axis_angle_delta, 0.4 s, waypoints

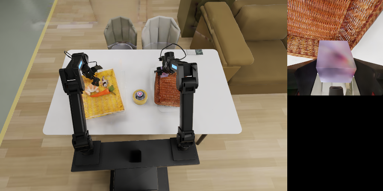R 536 -219 128, 43 8 -90, -16 99 1, 58. L 480 299 115, -5 -14 -99, 76 64 -13, 90. Camera -145 -32 1052, 47 -2 -88, -5 -100 0

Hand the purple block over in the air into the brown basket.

right position: 0.1 -2.3 -4.5; rotation: -0.36 0.56 -0.74 2.8; gripper: 1.7
left position: 0.2 4.3 -1.7; rotation: 0.77 -0.38 -0.52 9.8; gripper: 9.1
